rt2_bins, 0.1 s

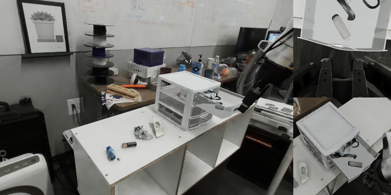R 478 -76 149, 30 0 -95, 14 -99 4, 31. Camera 272 515 393, 70 -59 -40, -61 -79 7

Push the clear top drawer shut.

0 138 128 128 128 128 128 167
